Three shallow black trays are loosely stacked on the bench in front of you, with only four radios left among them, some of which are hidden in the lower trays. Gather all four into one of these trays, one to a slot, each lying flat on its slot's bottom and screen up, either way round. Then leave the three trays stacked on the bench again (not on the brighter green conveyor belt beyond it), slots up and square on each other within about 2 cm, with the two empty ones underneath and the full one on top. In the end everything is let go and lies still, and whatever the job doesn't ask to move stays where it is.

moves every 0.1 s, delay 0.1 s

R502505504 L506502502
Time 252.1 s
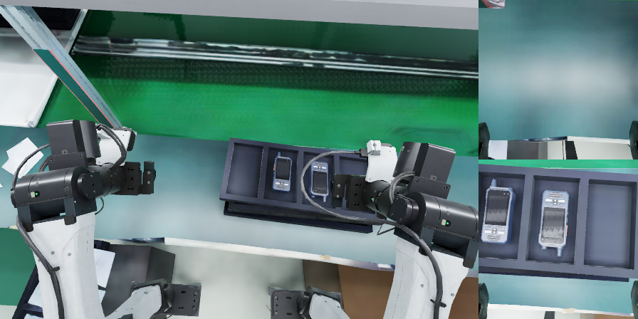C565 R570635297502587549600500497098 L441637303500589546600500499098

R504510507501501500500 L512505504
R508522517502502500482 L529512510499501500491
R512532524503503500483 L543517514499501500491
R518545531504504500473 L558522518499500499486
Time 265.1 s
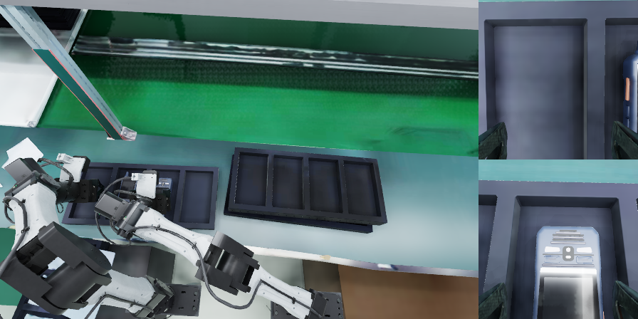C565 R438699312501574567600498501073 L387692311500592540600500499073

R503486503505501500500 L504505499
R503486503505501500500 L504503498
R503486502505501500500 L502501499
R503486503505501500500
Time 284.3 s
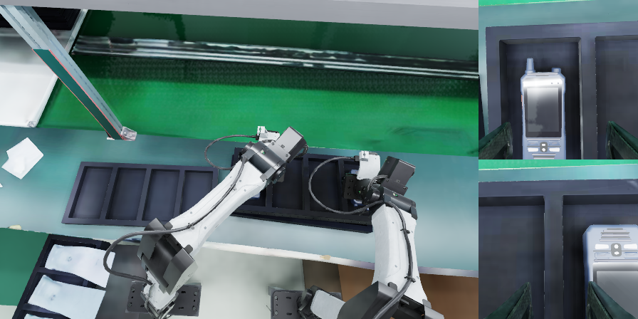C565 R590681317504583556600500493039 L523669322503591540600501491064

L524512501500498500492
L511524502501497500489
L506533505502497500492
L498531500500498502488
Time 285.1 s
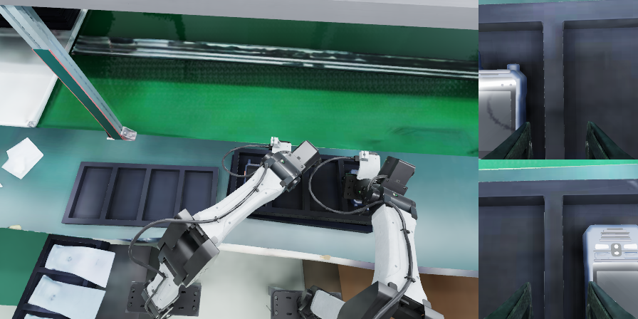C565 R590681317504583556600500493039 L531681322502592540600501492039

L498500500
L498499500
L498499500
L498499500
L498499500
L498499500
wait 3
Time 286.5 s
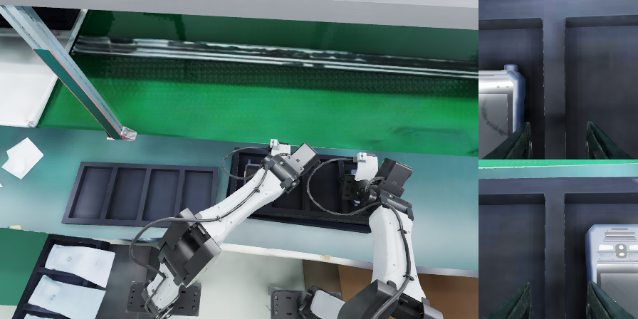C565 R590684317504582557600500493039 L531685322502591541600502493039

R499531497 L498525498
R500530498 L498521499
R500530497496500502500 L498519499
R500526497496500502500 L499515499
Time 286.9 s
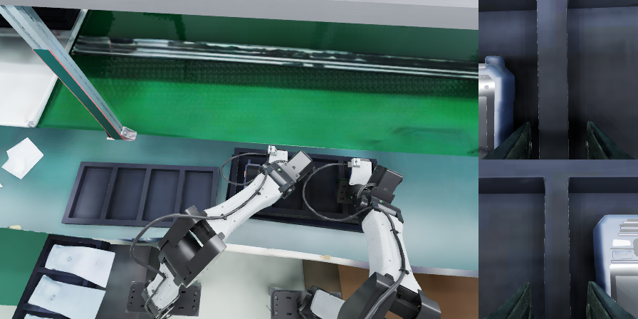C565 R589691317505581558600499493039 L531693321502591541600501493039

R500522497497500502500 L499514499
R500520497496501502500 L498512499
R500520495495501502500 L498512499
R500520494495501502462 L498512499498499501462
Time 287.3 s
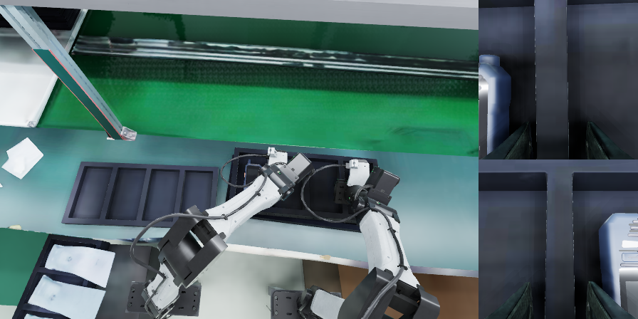C565 R589692318504580560600499494038 L531694321502591542600501493039

R500519494495501502462 L498512499498499501462
R499516495495500503485 L499511498497499500485
R499516495495500502484 L500512498497500500484
R499515495495500502484 L500512498497500500484
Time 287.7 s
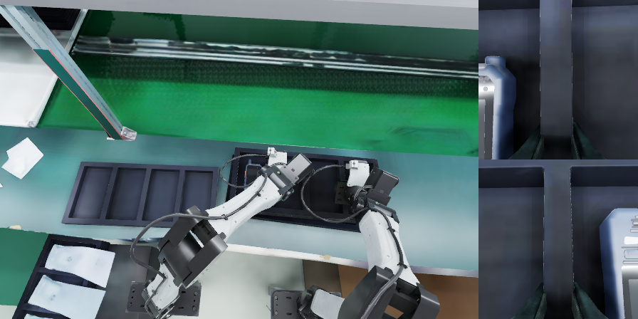C565 R589693318505580559600499493017 L530694322501590543600502493017

R501499499497500501490 L502495500498500499490
R503483503498500501490 L505479502499500497490
R502466504 L504462503499500497490
R501452506 L503448506501500497490
R479448507504499498490 L481446508504500496490
R456448508506499497490 L458449509506499496490
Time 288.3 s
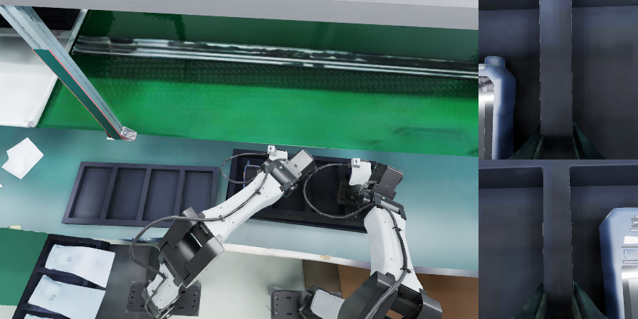C565 R588689315503585553600502492017 L529689319499593537600503493017

R430460504506499498490 L432460502506499497490
R417470502505498499490 L419470499505499497490
R414481498504499499490 L417479497504500497490
R415490492 L417487494
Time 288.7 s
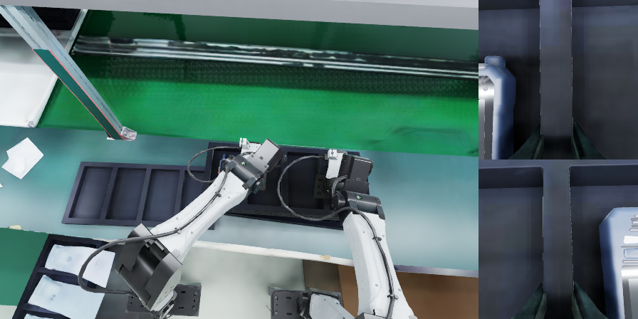C565 R565679317503583555600500495017 L506679319499592539600502496017

R417494490501502499490 L419491494501502498490
R418493490501502499490 L419490495502503498490
R418491494 L420489497503503498490
R416489498502501498490 L418488500505502498490
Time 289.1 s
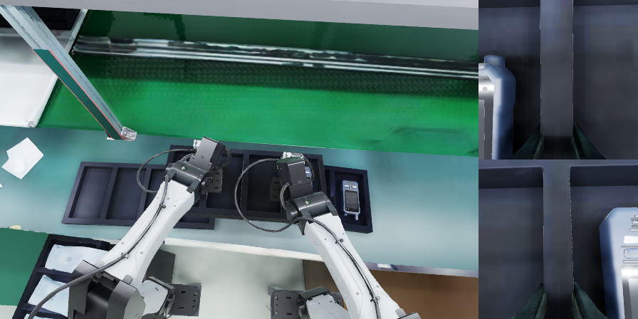C565 R535679314502584554600501495017 L476680316499593536600502496017

R415488500503500498490 L418486501506502498490
R414488499504500498490 L418486501506502498490
R414489499504501499490 L417486501506502498490
R414491497503501499490 L417487500506503499490
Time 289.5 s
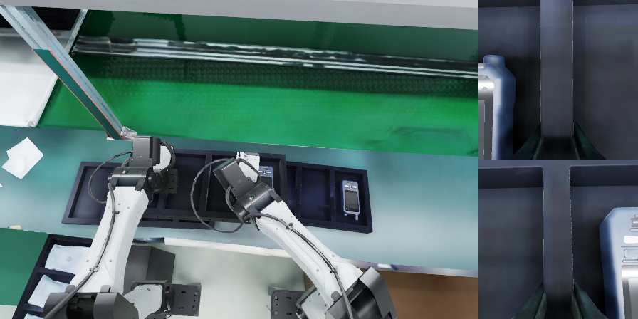C565 R505679313502584554600500496017 L446680314500594535600501498017

R413492497503501499490 L417487500506503499490
R413492499504502500490 L417484505507504500490
R414492500505502501490 L418481508509504501490
R417492500506503501490 L420481508509504501490
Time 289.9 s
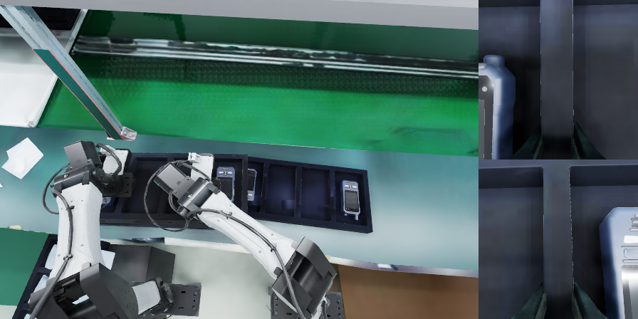C565 R476679312502585552600498499017 L417681311501594533600499500017

R438509500505503501490 L441497509508505501490
R456526502505503502490 L460512511508505502490
R480531503504502500490 L482519511507504500490
R492530505504501498490 L494522509507502498490
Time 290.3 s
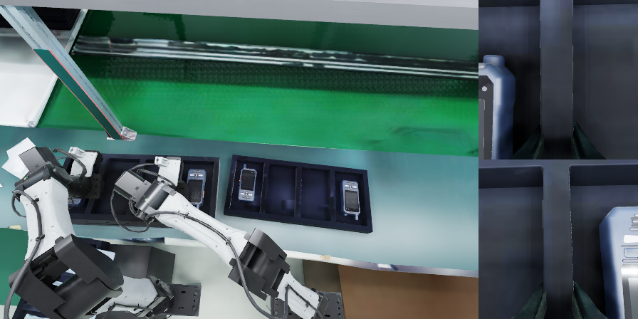C565 R456684311501584554600500497017 L397686312500594535600501499017

R498533502503500498490 L501526506506502497490
R499538501502500497490 L502531505505502497490
R500532500501500497490 L503526504504502497490
R499524500 L503518504504501497490
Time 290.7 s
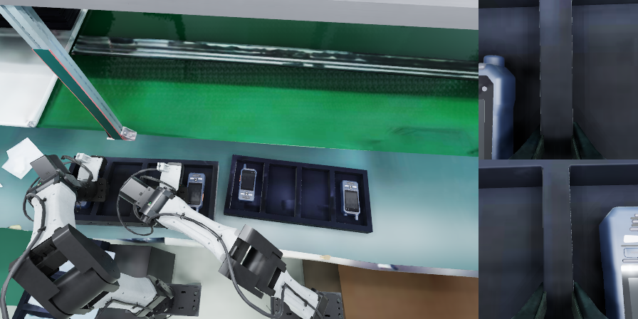C565 R455695312502583556600500497017 L396696313500593538600501498017

R500517500 L501509503503501498490
R500515500 L502507502
R500514499498500498514 L502507502500501498514
R500514499498500498514 L502506502500501498514
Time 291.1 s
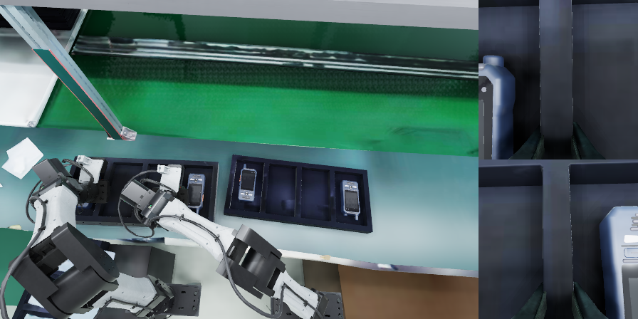C565 R455696312502582557600500497017 L396697313500592540600501498017

R500514499498500498512 L502506502500501498512
R501514500 L503504502
R501513500 L503504502
R501512500 L503504502
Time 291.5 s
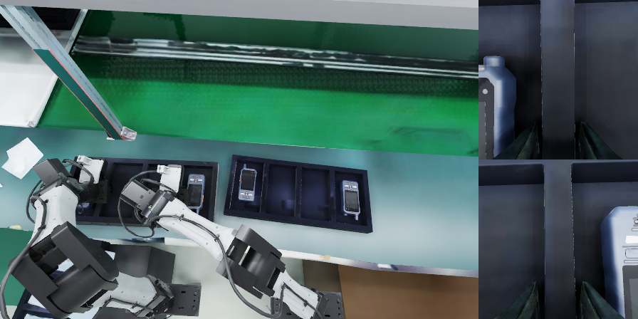C565 R455697312501582557600500497030 L396698313500592540600501498030

R500507500 L501499501
R498501500 L500493501
R498501500 L500493501
R495499502 L498493503
R495500502 L497493504
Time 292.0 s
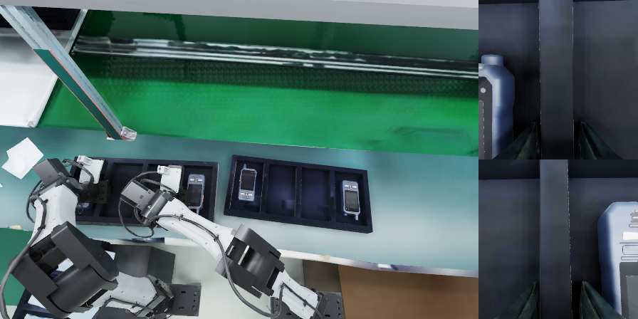C565 R456697311503583556600498497030 L396698313500592539600501498030

R496500502 L498493503
R496501502 L498493503
R496501502 L498493503
R496501502 L498493503
R496501502 L498493503
R496501502 L498493503
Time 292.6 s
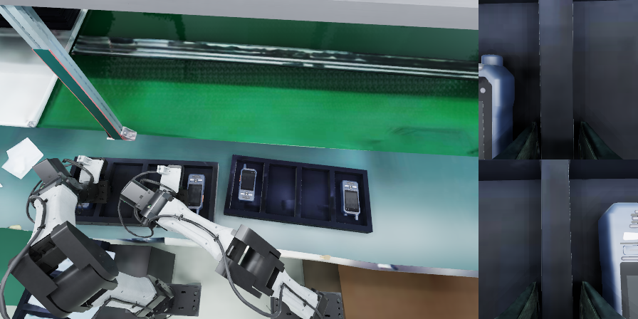C565 R455697311503583556600498497030 L396698313501592539600500498030

R496501502 L497493503
R497501501 L497494503
L498495503
L498496502
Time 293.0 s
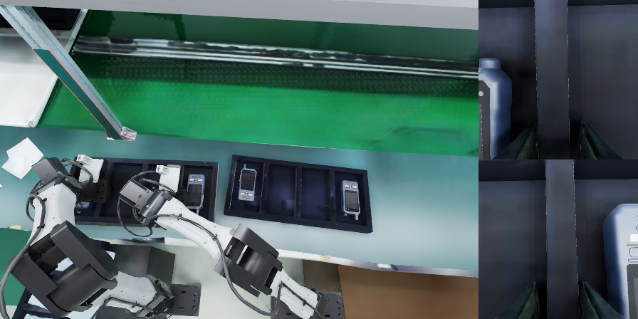C565 R455697312503583556600498497030 L397697313503592539600499497030

L498496501
L498496501
L498497501
L498497501
L498496501
L498497501
L498497501
L498496501
L498497501
R498489502501500501500 L495487504502500502500
R496478503502500503500 L493477506504500503500
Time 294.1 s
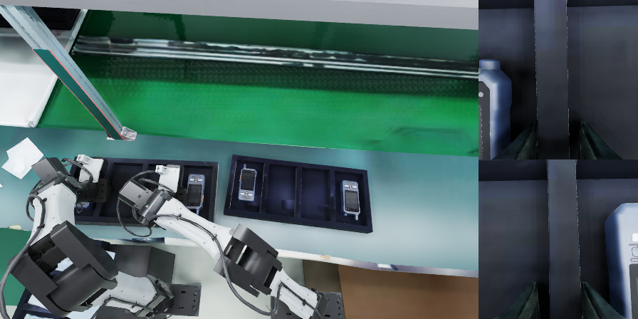C565 R454697312503583556600498497030 L397697313503592539600498497030

R495470503502500503500 L493470507504500503500
R497467502 L495467505503500503500
R499458502 L495458502503500503500
R500453501 L495451501503500503500
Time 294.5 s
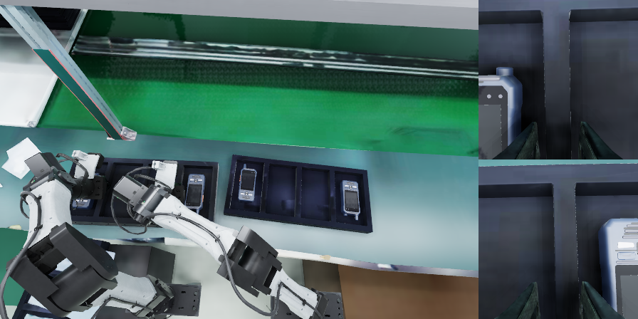C565 R454689312503583556600499497030 L396692314504592539600497497030

R510451501499500501500 L486443499504499504500
R519452502496500501500 L476440497505498505500
R531468503490499501511 L465451494505497505511
R539478505487499503511 L461468492503497504511
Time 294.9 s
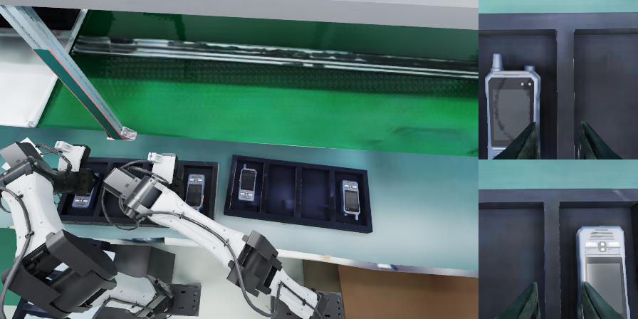C565 R457676311505585553600496497033 L392676313503592539600497499033

R537491503488499503516 L469496492501499501516
R532500498490498502511 L477515492499500500512
R519519495494497502516 L488528495500501500516
R509534493496497502511 L493536498501501501511
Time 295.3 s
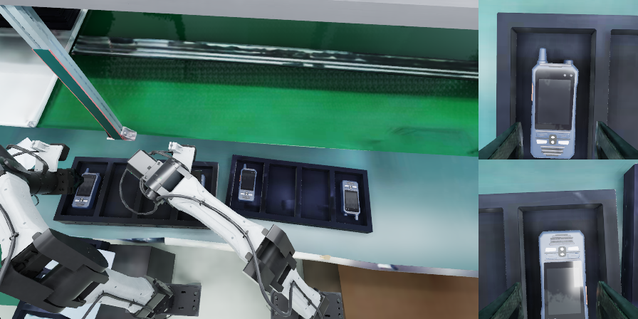C565 R468676313505590544600497494054 L382674312501592540600499501054

R508529493496497500516 L501533496499501499516
R509515494497498500512 L504525494498500497512
R505499497500498502505 L502513496499500499506
R506495497 L501508496
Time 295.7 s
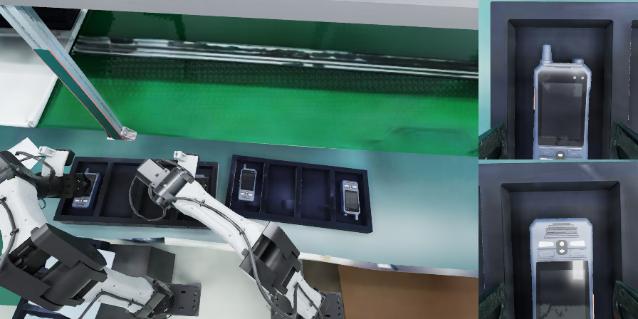C565 R468686312505591541600497496073 L381682312501591540600499500073

R506492498 L501506496
R506490499 L501506496
R505489499 L501505496
R505489498 L501505496
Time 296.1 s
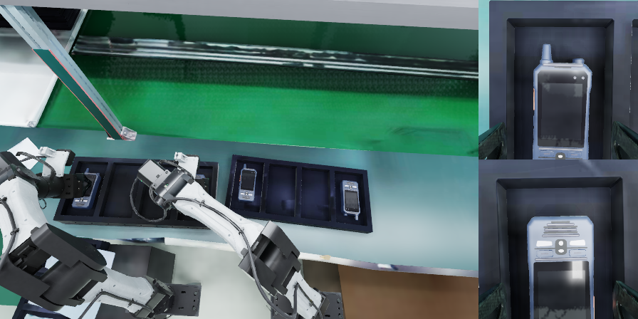C565 R469687312505591540600496496073 L381683312501591540600499500073

R505489498 L501505496
R505489499 L501505496
R505489499 L501506496
R505489499 L501504497
R505489499 L500501498
R505489499
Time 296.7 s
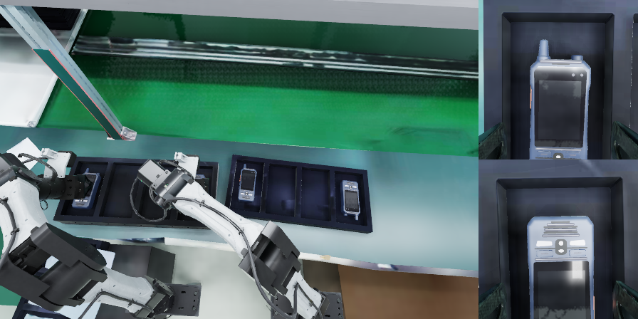C565 R469687311505591540600497496073 L382684311501592540600498500073

R504490498
R503494499
R502500500
R502503500
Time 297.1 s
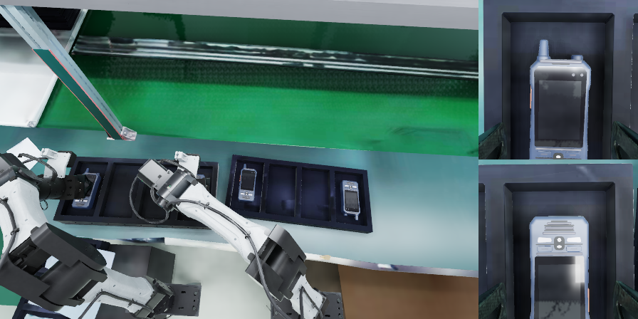C565 R469684311502591542600499498073 L382684311501592540600498500073

R502503500
R502503500
R502503501
R502503501
R502503501
R502503501
R502503500
R502503501
R501502501
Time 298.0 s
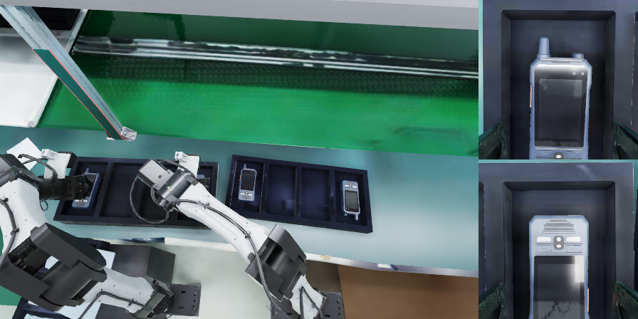C565 R469684311502591541600499498073 L382685311501592540600498500073

R501502501
R501502501
R502505501
R502509502
R503519502
R504527502
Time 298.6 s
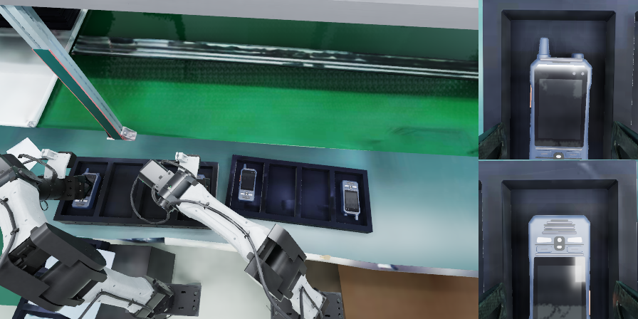C565 R469686311501591542600499498073 L382685311501592540600498500073

R505532500
R504533499
R503529500
R503527500498501498500
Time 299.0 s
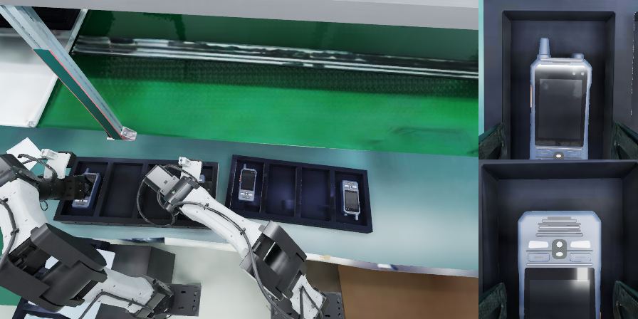C565 R469694311500590543600501498073 L382684311501592540600499500073

R503525499498501497500
R504525499498501497500
R504523499497501497493
R505522499497501496493
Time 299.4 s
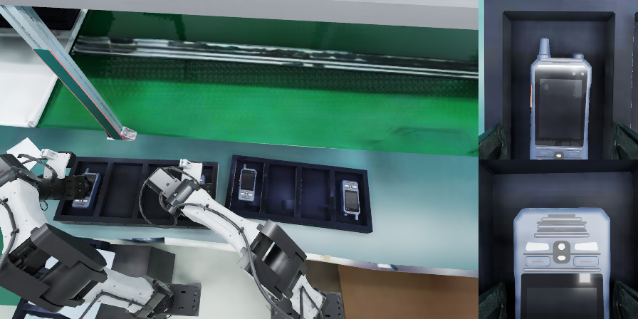C565 R469697312499590543600502498072 L382684311501592540600499500073

R504519499497501496460
R504519499497501496460
R503519499498501497460
R503519500498501497460
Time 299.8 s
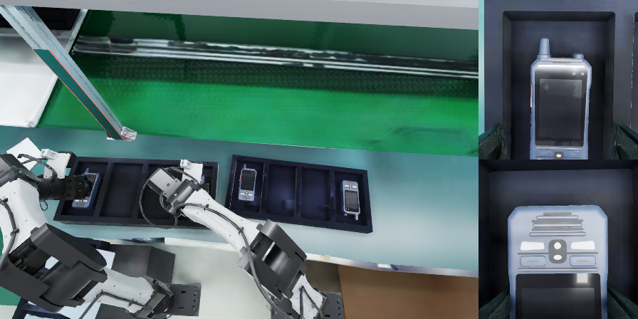C565 R469697311500590543600501498054 L382684311501592540600499500073

R504519499497501496460
R500500502498501498490
R496480504500501500490
R495461505
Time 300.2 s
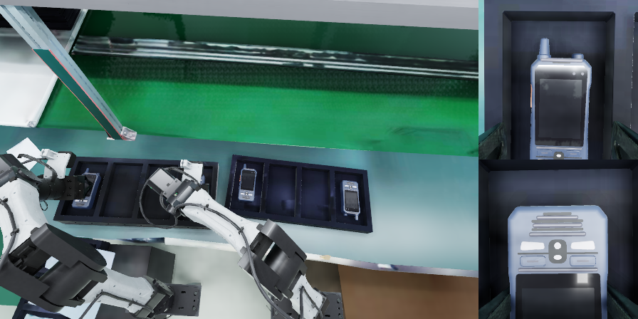C565 R470697311501591542600500498054 L382684311501592540600499500073

R491446509502501503490
R511441510503501503490
R531442511503502503490
R558459511502502502490
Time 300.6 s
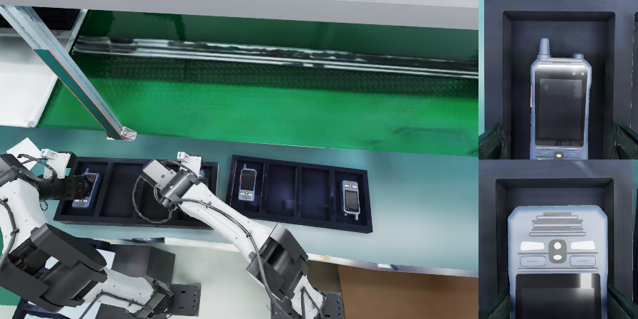C565 R472684311502592540600499497054 L382684311501592540600499500073

R574474511503502502490
R583492506
R583502504499499497490
R581505503498498497490
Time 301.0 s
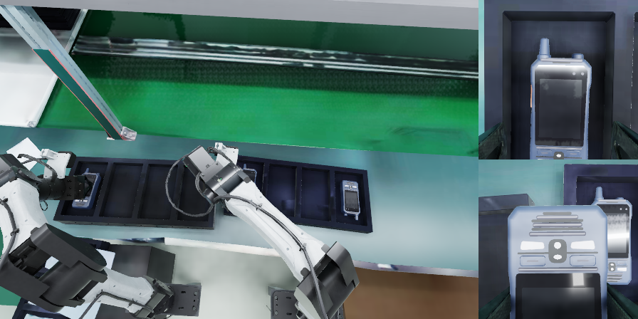C565 R498676313502591542600501492054 L382684311501592540600499500073

R580504504499498498490
R579503503499497498490
R577502504500496499490
R575503505500495499490
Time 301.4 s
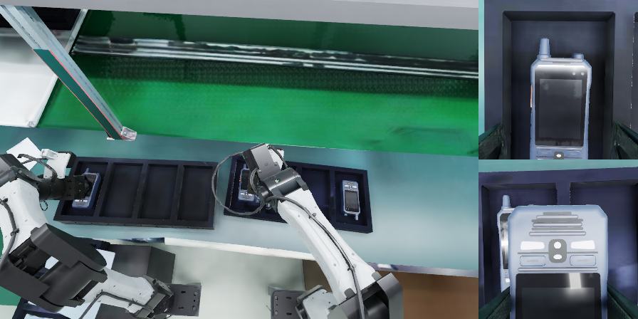C565 R528677313505591541599500487054 L382684311501592540600499500073

R574505504499494499490
R572506504499494499490
R569506504499493500490
R553521504499492500490
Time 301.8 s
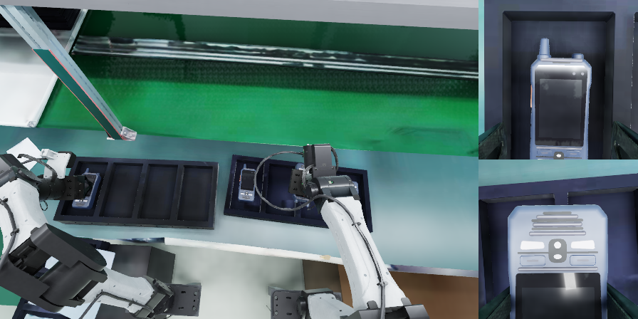C565 R557678314508591540599499483054 L382684311501592540600499500073

R537537504500491501490
R515540501498492501490
R501536498496493502490
R496522499497495502490
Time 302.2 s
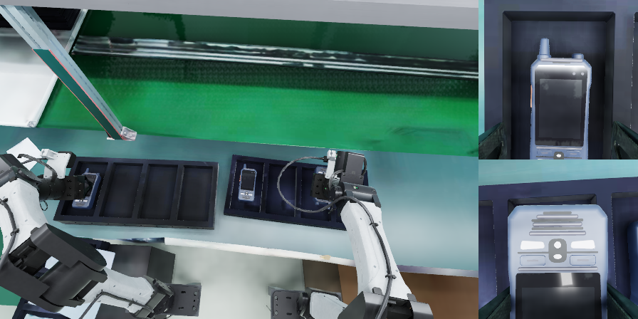C565 R571687314508590542599498486054 L382684311501592540600499500073

R497512501498497502490
R498508501498498502490
R498507502498499502490
R498507502498499502490
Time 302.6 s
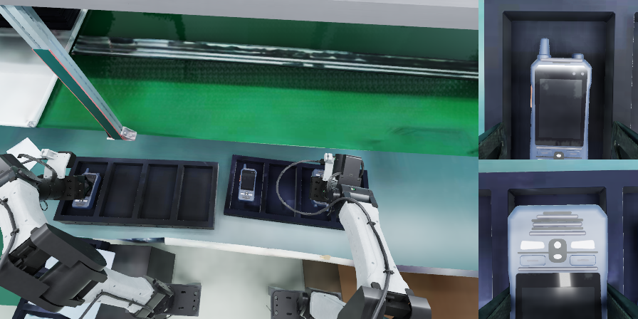C565 R570689314506591542599498489054 L382684311501592540600499500073

R498507502498499502490
R498507502
R499507502
R499507502
R499507502
R498507502
R498507502498500502490
R499505502
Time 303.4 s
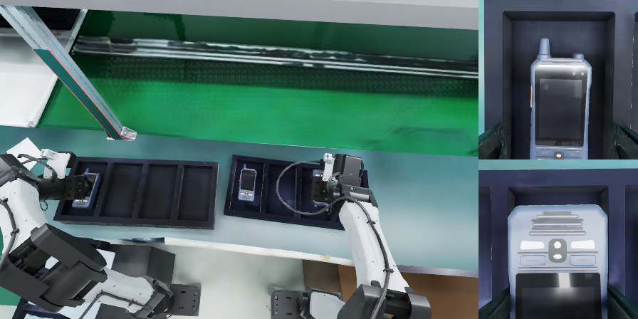C565 R570690314506591541599499490054 L382684311501592540600499500073

R499503502
R499503502
R499503502
R499503502
R499503502
R500501502
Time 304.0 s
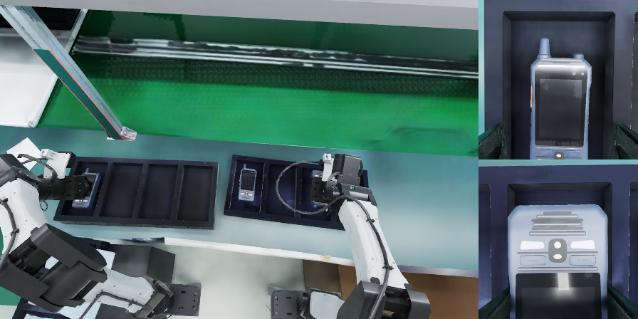C565 R570691314505591540599499490054 L382684311501592540600499500073

hold
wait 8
R500502501 L500504500
R501506501 L501507499500501500500
R501516499 L502517498500503499500
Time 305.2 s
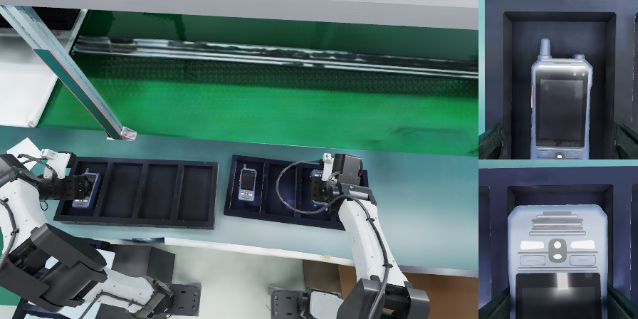C565 R570691315505591541599500490054 L381685311501592540600499500073

R501527496 L503524497500504499500
R500535491496500501490 L503530497500503499500
R499537490496500501490 L504533498
R499531491497499501490 L504531499499502498500
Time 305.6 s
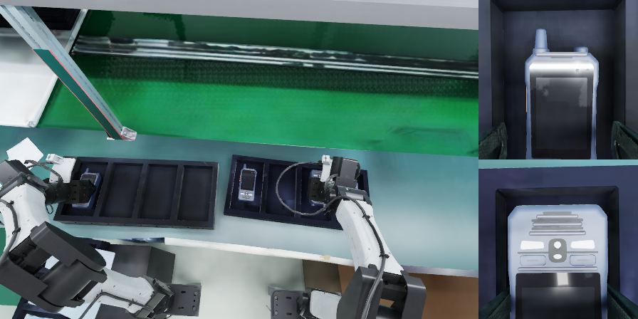C565 R571698316505590543599500489054 L381691311500591542600501498073

R498526491497499500490 L503529499498501497500
R498521492497499500490 L503526499498501497500
R498518493497499500490 L503526499497501496500
R498513493 L504522499497501496493
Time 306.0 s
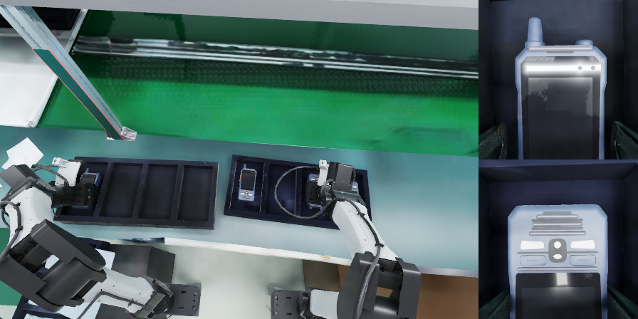C565 R571705316504590543599500489054 L382696311500591542600502497073

R498509492 L503519499498500496493
R498507492497499500516 L503516499498500497460
R498508492497499500516 L503515499498500497460
R498508492497499500514 L502514499498500497460
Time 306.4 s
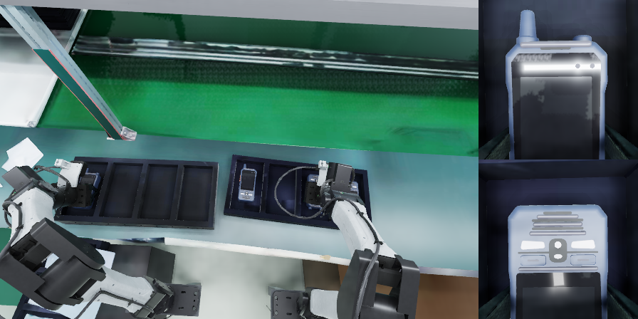C565 R571705316504590542599500489062 L382698310500591542600501497054

R498508492 L503514499497500497460
R498508492 L503514499497500497460
R498508492 L502514499498500497490
R499493499499499500500 L499495502499500498490
R501479507501499499500 L495477505500500500490
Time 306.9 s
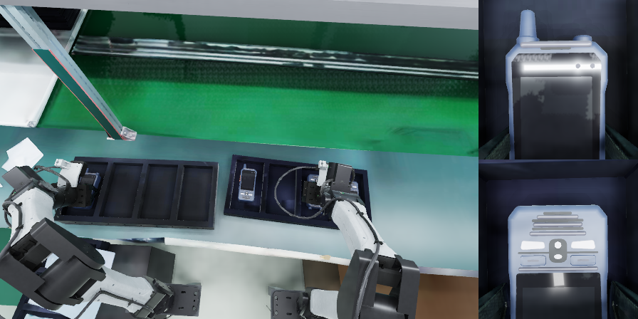C565 R571705316504591542599500489069 L382698310500591542600501497054

R501470509 L494457506
R502461515506500499500 L492441509502500503490
R501454511505500499500 L514439510503501504490
R501449507504500499500 L537441511504501505490
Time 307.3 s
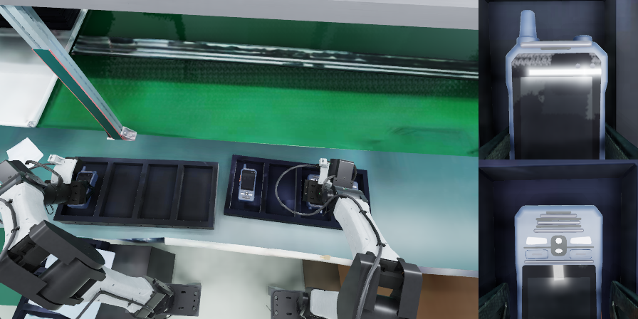C565 R571701315504592539599500490069 L383689309504592539600497497054

R508442508505500499500 L562458512503501504490
R515438507506500499500 L578478511
R529444504506500499493 L584497507498498498490
R538452502506499499493 L582503505497496497490
